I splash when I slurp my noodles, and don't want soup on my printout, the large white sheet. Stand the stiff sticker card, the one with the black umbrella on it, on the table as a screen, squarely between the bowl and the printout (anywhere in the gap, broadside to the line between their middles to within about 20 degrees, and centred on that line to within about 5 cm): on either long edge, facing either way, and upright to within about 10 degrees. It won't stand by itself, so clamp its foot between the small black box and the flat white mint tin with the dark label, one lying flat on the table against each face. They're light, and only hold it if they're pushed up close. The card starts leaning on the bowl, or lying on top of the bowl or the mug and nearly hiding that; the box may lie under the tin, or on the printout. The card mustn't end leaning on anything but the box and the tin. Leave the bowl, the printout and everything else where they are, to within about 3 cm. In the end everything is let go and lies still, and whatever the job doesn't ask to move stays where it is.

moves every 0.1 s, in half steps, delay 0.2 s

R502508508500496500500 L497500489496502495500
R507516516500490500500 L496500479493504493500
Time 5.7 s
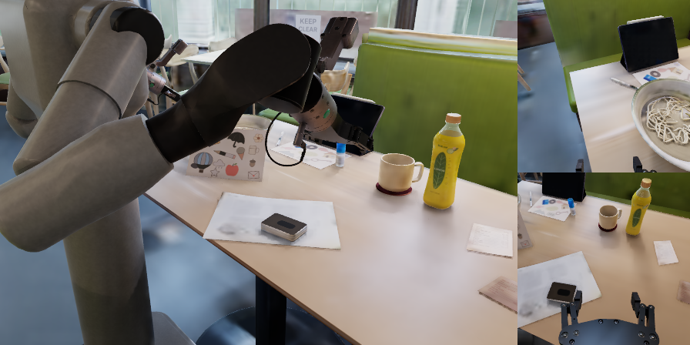C523 R533559427540557572587500451071e435553366 L447594604573560533541500409070e344578531

R516538536501480503500e535470477 L491500454484508483492
R522554551502472504500e558460470 L486498435475512475492
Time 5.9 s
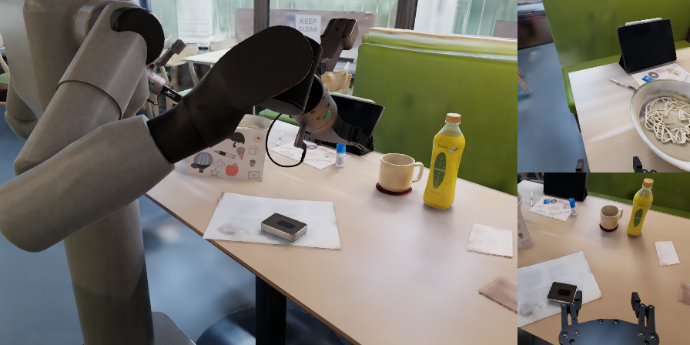C523 R533560428539557573588500453071e436552365 L447594603574560531540498408070e344578530

R526578568499462506500 L476504417468514468486
R532588578500456507500 L473504406465516465490
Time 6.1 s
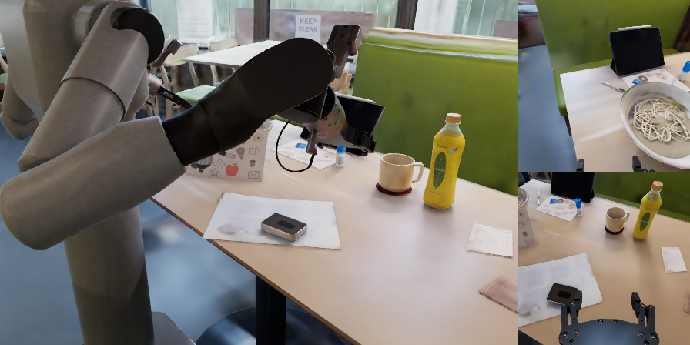C523 R536563432533556576592501460071e441550363 L446593598580556524536489407067e342578527

R531590583500450504500 L470506400463518465485
R531588580500450504500e653444512 L471506402463518465490
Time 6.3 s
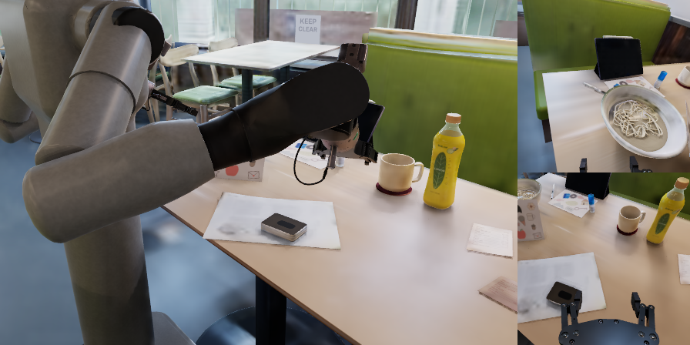C523 R538571439521556580596502474071e450547361 L445593589587547513527475407059e339578520

R521578569494448501500e654422524 L470506404461516464485
R514576553489448498500 L471508402461516464490
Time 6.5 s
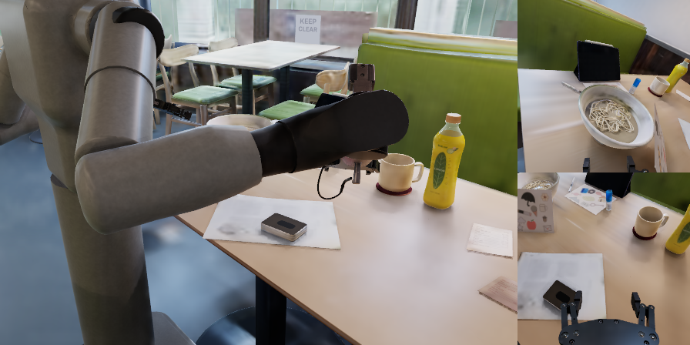C523 R541580448505556583600504491071e464543362 L442592578593536501516460410050e336577513

R505562538489448495500 L475508414465516469488
R502552523486448492500 L480506422470514472492
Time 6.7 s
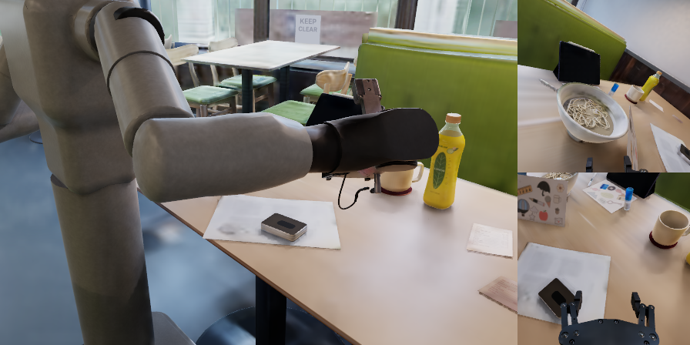C523 R543587456490556582599503510071e479535365 L440592568597522491504447416042e334575507

R498540511484446488500e558546566 L486504447481510481493e477482491
R495528520488444485500e555546567 L491506464486506489500e475482503
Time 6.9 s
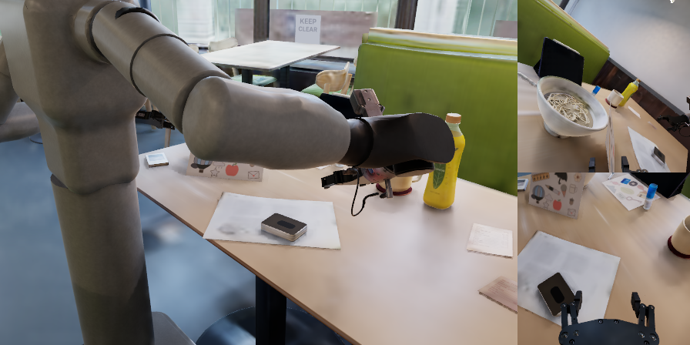C523 R542593459477559577597504525071e490530369 L437592560598509483493438422035e333574503

R490518524491444485500e560506563 L494508482494504499500
R490512517491448485500e559470553 L498506492
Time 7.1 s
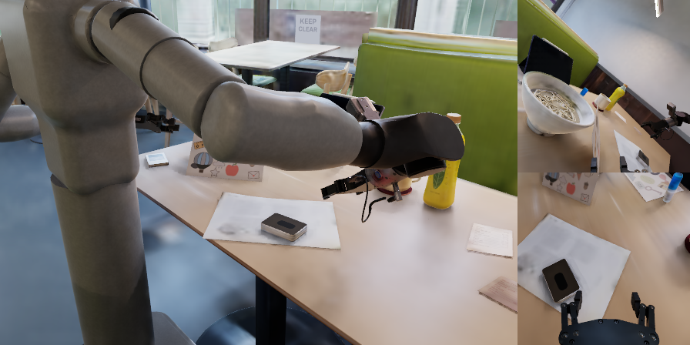C523 R541598458468564570592503539071e494532374 L436592555598502480486434427032e331573502

R486512503489454484500e549454542
R483512494489456484500e540450534 Le482488515
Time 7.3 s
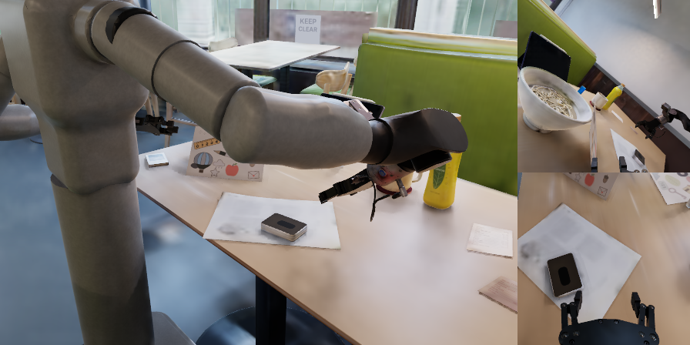C523 R539600461459566563584501554071e499533379 L436593554598501479485432428031e330572502

R471514487488460485500 Le480486518
R458516484488462488500 L499504497
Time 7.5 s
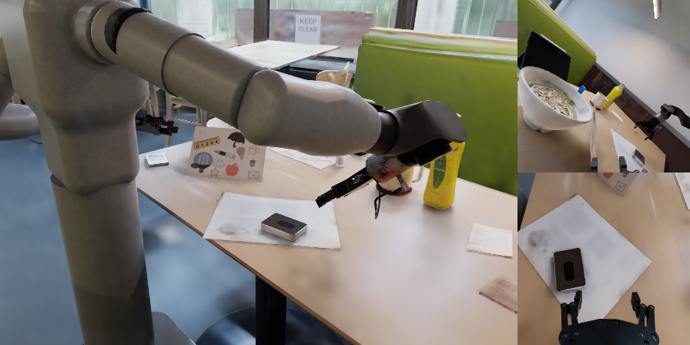C523 R536602461454570554575499566071e503529383 L436593554598501479485432428031e329572503

R439514477494478494500
R428514468497494498500
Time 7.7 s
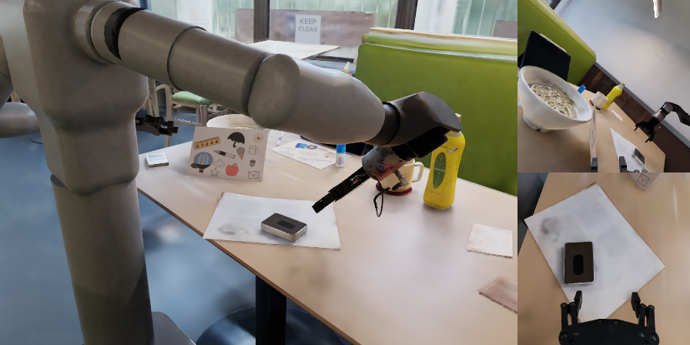C523 R533604460450575544565499576071e506526384 L436593553598501479485432428031e328571504

R444512465 Le483488516
R459510475498500503500 Le482486517
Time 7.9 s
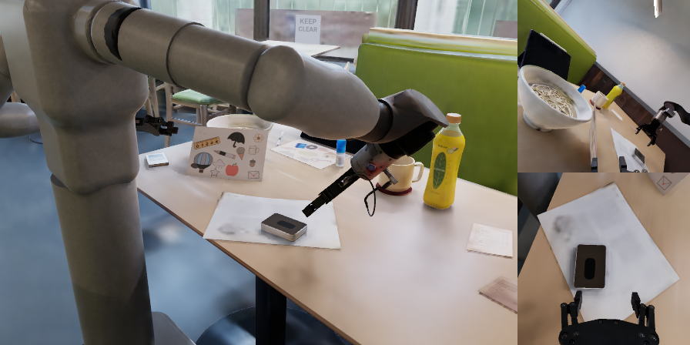C523 R527605458449576540560498580071e505523383 L436593553598501479485432428031e328570505

R481504488 L497504498
R491502495
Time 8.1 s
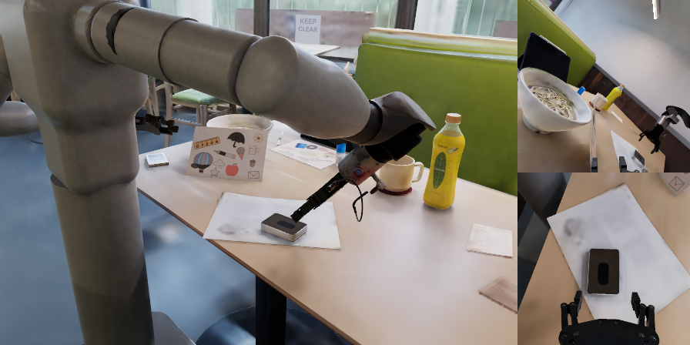C523 R522606455449577539560499580071e502521379 L436592554598501479485432428031e327570506

hold
hold
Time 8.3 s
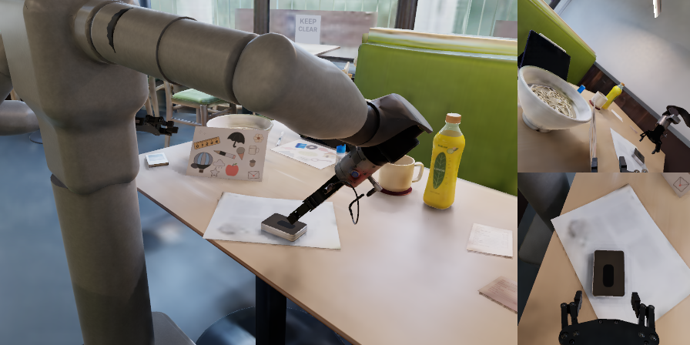C523 R520606454449576539560500580071e502521378 L436593553598501478485432428031e326569506

hold
hold
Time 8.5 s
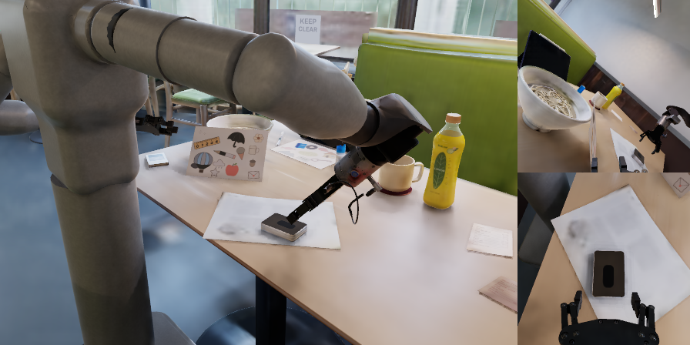C523 R520606454449576539560500580071e502520378 L436593553598501479485432428031e326569506

hold
hold
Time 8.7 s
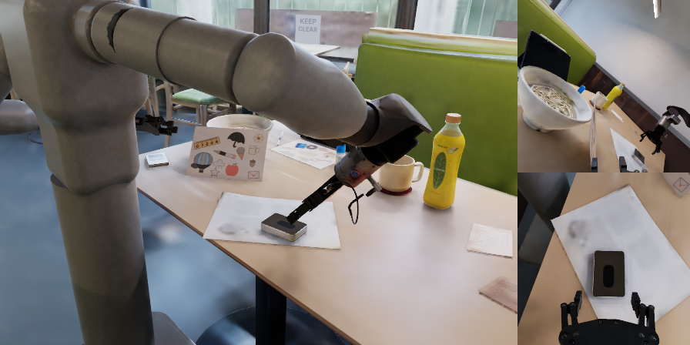C523 R520607454449576539561500580071e502520378 L436593553598501479485432428031e326569506

hold
R498504503 L510506504
R496510507 L517510506
R485522517 L536520515
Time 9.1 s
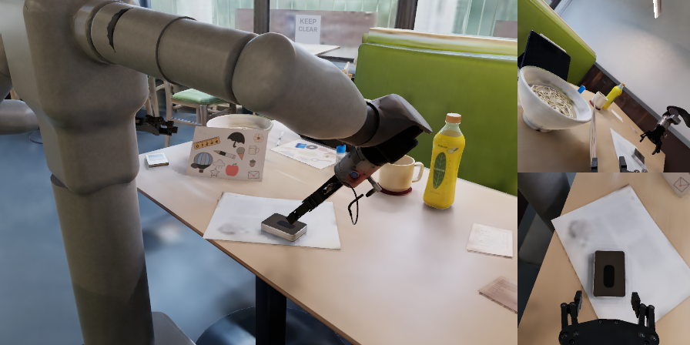C523 R520607454449576539561500579071e502520378 L436593554598501479485432428031e326569507

R478530524 L550528521
R474534524 L557520514
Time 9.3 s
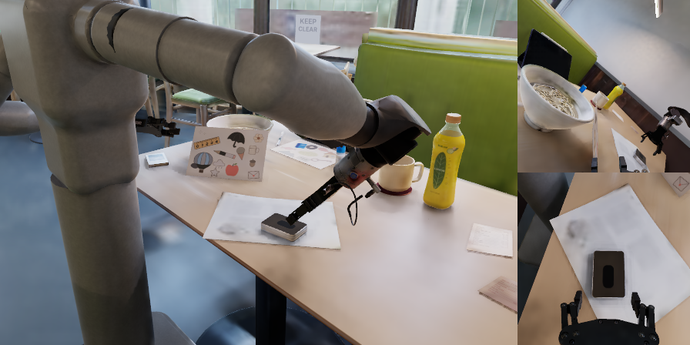C523 R519608455449576540561500579071e502521379 L438595554598501479485432428031e327571508

R477536521 L555508506
R481536516 L550500495499500497493
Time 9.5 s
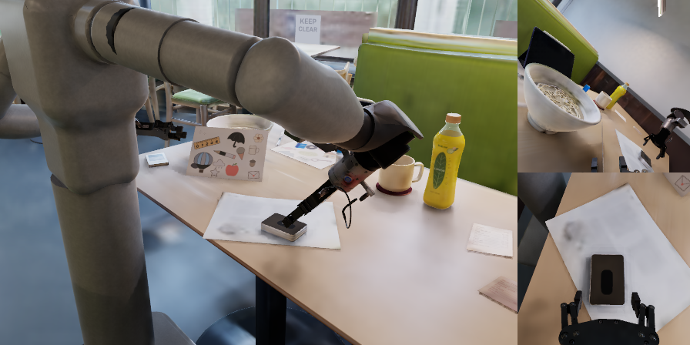C523 R517611457449576540561500579071e502522380 L443598556598502479486432428031e331573511

R484532511 L546498493499500497493
R490524505 L537496493500500500493e516510508
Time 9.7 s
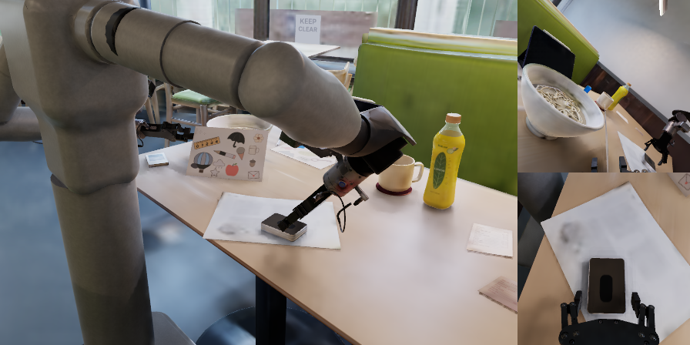C523 R515614459449576540561500579071e503523381 L448599556598502479486432428030e334575512

R492518505 L529496494
R498510503500500500474 L517496496501502498476
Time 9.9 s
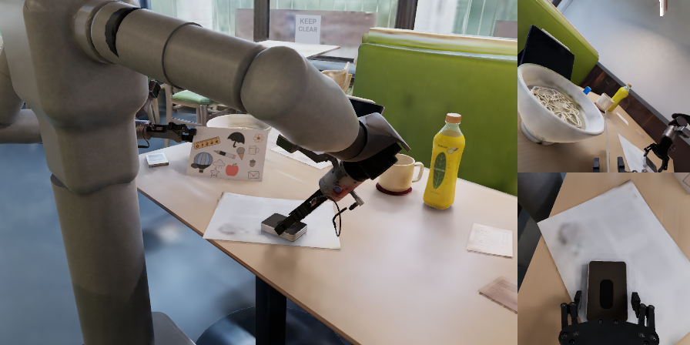C523 R514617460449576539561500579071e504525382 L452599556598501479486432428025e336577512

R499506502500500500474 L508496498501500498477
R502502501500500500481 L503498499500500500487
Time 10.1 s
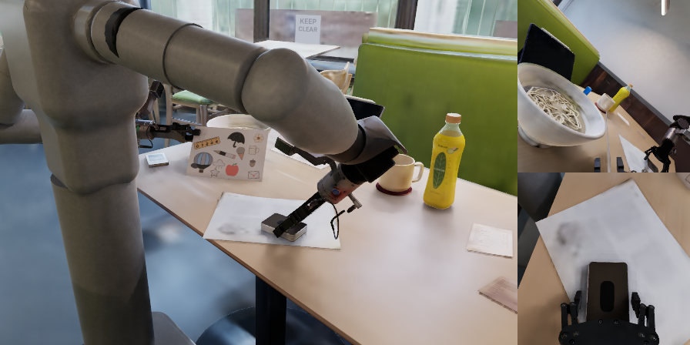C523 R513618461449576539561500579067e504525382 L454599555598502479486432428018e337577513

R500502500500500500484
R500502500498500499484
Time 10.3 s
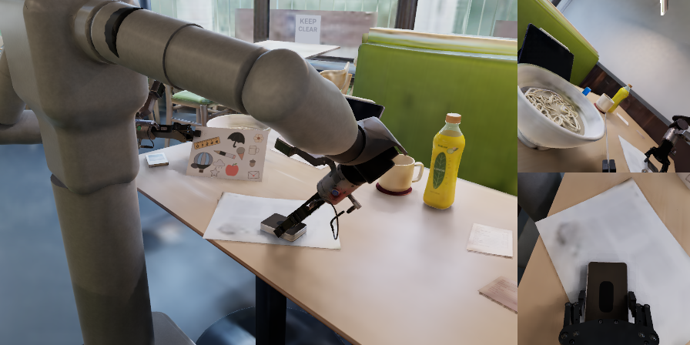C523 R513619461449576540561500579061e504525382 L455599555598501479485432428002e337578513

R500502500498500499484
hold
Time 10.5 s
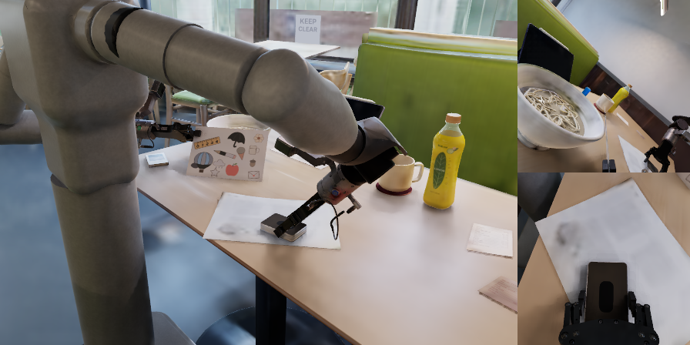C523 R513619461449576540561500579061e504525382 L455599555598501479485432428002e337578513

hold
hold
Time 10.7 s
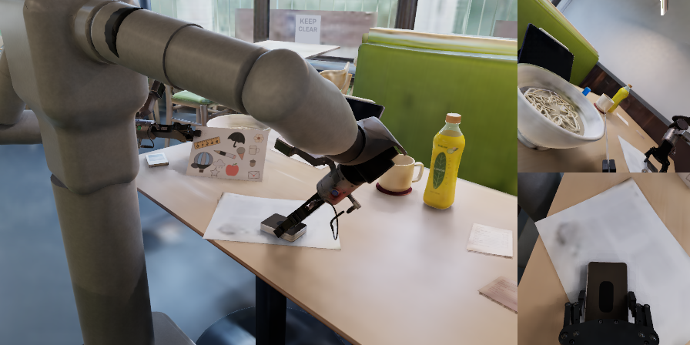C523 R513619461449576539561500579061e504525382 L455599555598501479485432428002e337578513

hold
R500488500 L499488497
R500476500 L499478494
R497452520503504502490 L498452487501500498499
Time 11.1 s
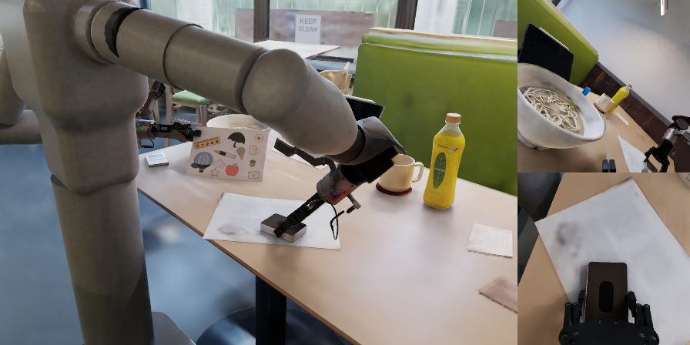C523 R513619461449577539561500579061e504525382 L455598555598501479486432428002e337578513

R495434542507510504490 L499430483502500497499
R485452585512522507490 L514406499513502494499
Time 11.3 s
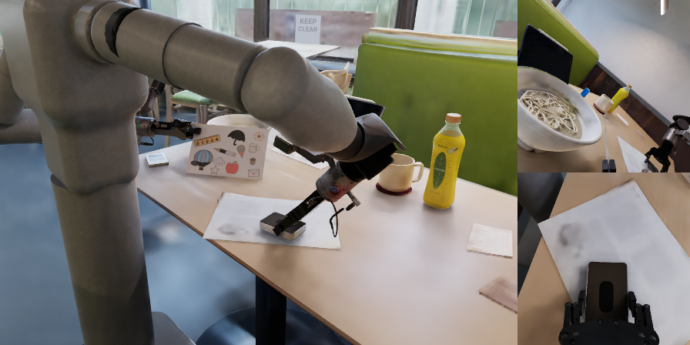C523 R513616461449577539561501579061e503524381 L455595554598502479486432428002e337577512

R478478616515532509490 L530398521522504495499
R467494630516532512490 L542388538530504493499
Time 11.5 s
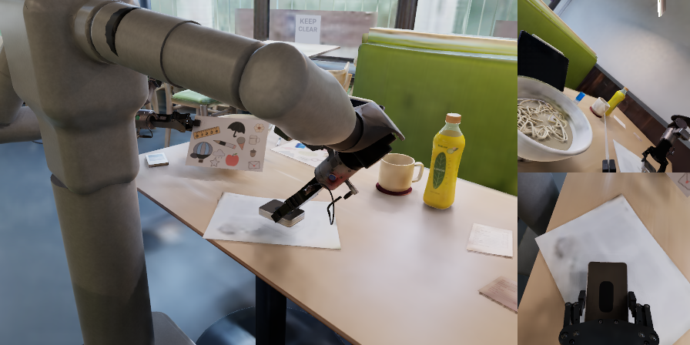C523 R512611466450575544566500575061e503523381 L456588553598502479485434427002e336577512

R464498628515532514490 L545388544533504492499
R463498630510532511490 L549396554539504491499
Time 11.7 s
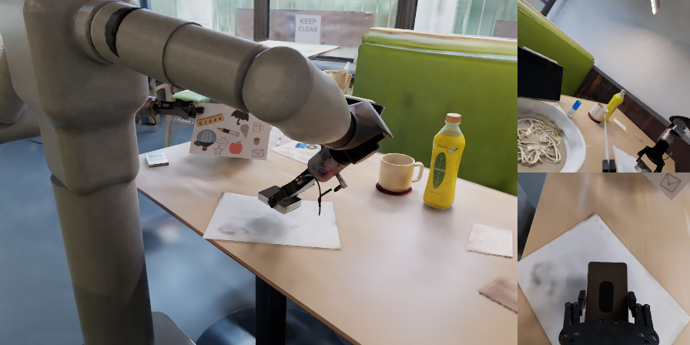C523 R511610479454571554575499566061e504525382 L459579556598502478484440422002e337577516

R463498630505532508490 L552402560544502490499
R461494631499532502490e508564547 L547428557541500490499
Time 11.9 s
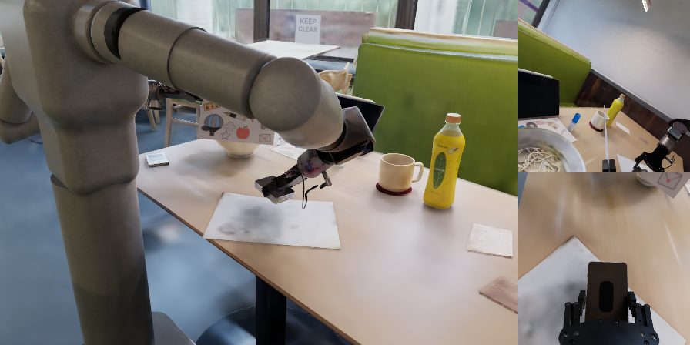C523 R508610491459567562583499556061e506528386 L464568561597503477482450415002e341578523

R463494630496532500490e506574560 L540450550536498491499
R458492634491532499490 L525474532524500496499
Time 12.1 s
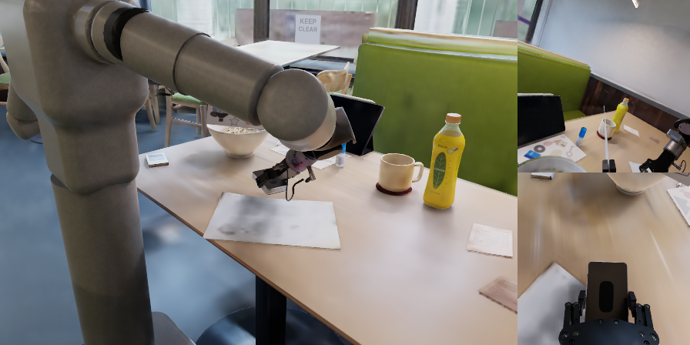C523 R506611504466567567589500545061e507533390 L469560567597503478480464409002e346578532

R459494632487532499490 L515482518514500497499
R461494629489528495490 L507492507507500497499
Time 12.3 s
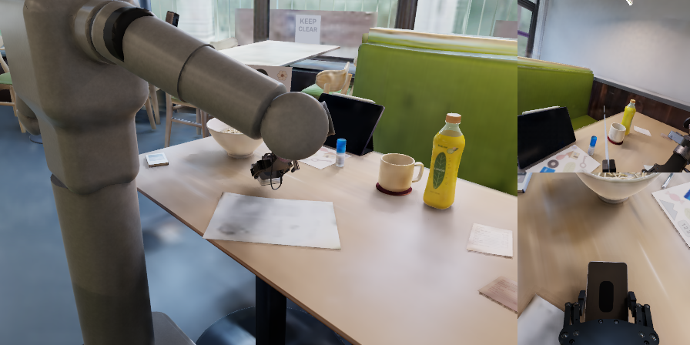C523 R503611516476570568594501533061e508541397 L472556572598503479481475405002e349578538

R464500619490526496490
R477520572496516500490e474560576
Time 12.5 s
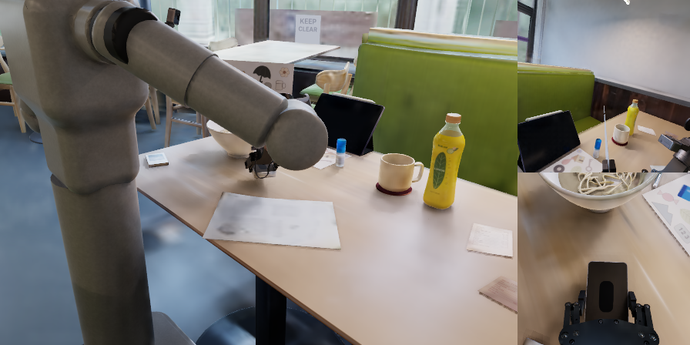C523 R500612529485574566598500521061e508548407 L473555574598503480481479404002e350577540

R486536531e477540530
R497542501
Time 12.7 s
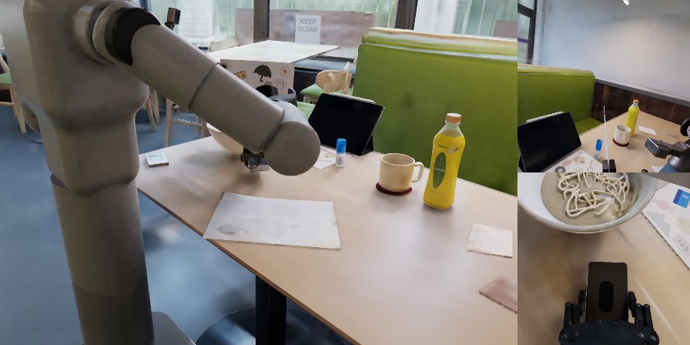C523 R497613539492576564599499513061e507554417 L473555574598503480481480404002e350577540

R497526501
R496510502
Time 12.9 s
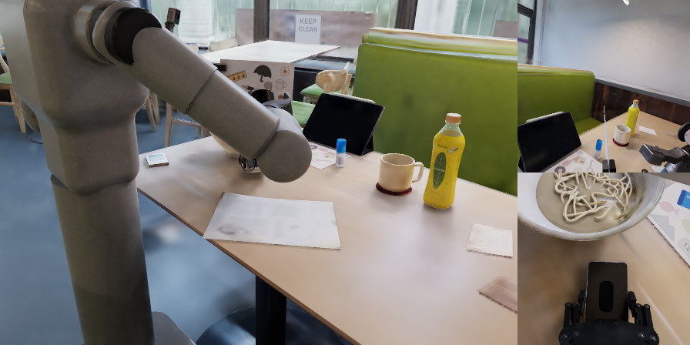C523 R497617541493576564599499512061e505558420 L473555574598503480481480404002e350577540

R499504502
hold
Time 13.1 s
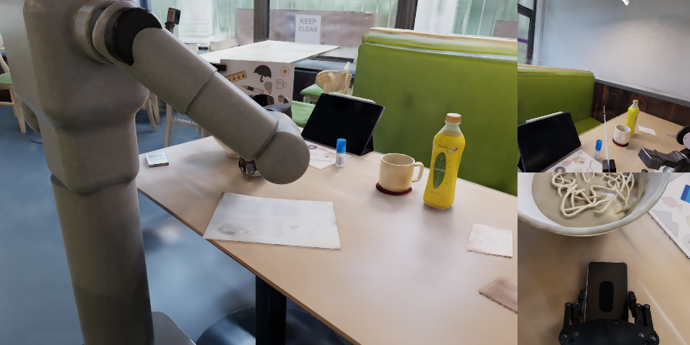C523 R497619541493576564599499512061e504558420 L473555574598503480481480404002e350577540

hold
R497498501
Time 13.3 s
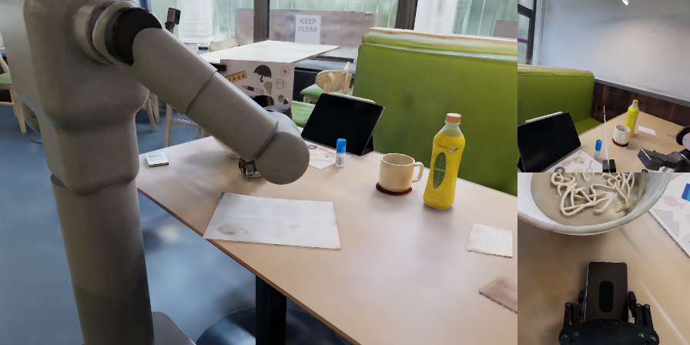C523 R497619541493576564599499512061e504558420 L473555574598503480481480404002e350577540

R497498501
R499498502
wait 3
R500498500500500500514
R500498500500500500511
